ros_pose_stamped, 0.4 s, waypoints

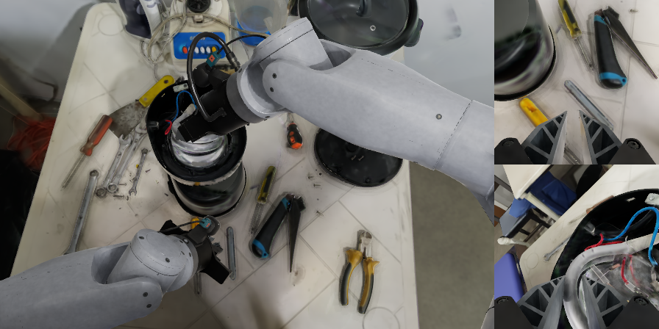R 394 117 276, -9 66 -75, 74 -46 -49, 14. L 255 62 95, 38 -24 -89, -53 -85 0, 11. Camera 102 -21 909, 37 4 -93, 12 -99 0
right_pose: {position: {x: 0.3941, y: 0.1172, z: 0.2757}, orientation: {x: -0.848, y: -0.394, z: -0.106, w: 0.338}}
right_gripper: {position: 0.0141}
left_pose: {position: {x: 0.2554, y: 0.0622, z: 0.0951}, orientation: {x: 0.935, y: -0.269, z: 0.223, w: 0.065}}
left_gripper: {position: 0.0110}

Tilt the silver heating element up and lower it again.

right_pose: {position: {x: 0.4132, y: 0.1202, z: 0.2942}, orientation: {x: -0.858, y: -0.343, z: 0.003, w: 0.382}}
right_gripper: {position: 0.0072}
left_pose: {position: {x: 0.2554, y: 0.0620, z: 0.0951}, orientation: {x: 0.935, y: -0.269, z: 0.223, w: 0.065}}
left_gripper: {position: 0.0106}
